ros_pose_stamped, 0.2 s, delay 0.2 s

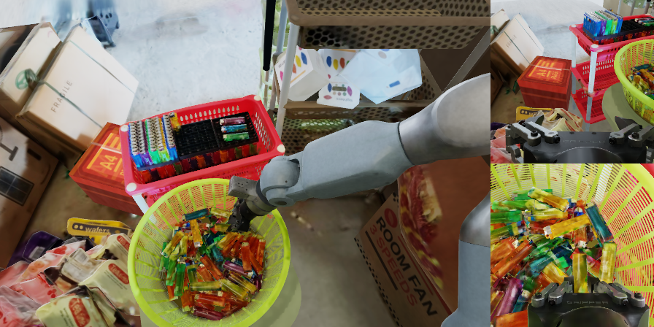R 457 14 573, 16 39 -91, 93 -38 0, 21. L 298 456 720, 76 -29 -59, -37 -93 -2, 104. Camera 132 71 1378, 53 -17 -83, -31 -95 0
right_pose: {position: {x: 0.4571, y: 0.0138, z: 0.5731}, orientation: {x: -0.810, y: -0.545, z: -0.178, w: 0.120}}
right_gripper: {position: 0.0209}
left_pose: {position: {x: 0.2982, y: 0.4561, z: 0.7196}, orientation: {x: 0.874, y: -0.173, z: 0.447, w: 0.077}}
left_gripper: {position: 0.1036}

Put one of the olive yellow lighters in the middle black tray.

right_pose: {position: {x: 0.4591, y: 0.0160, z: 0.5911}, orientation: {x: -0.807, y: -0.550, z: -0.182, w: 0.118}}
right_gripper: {position: 0.0084}
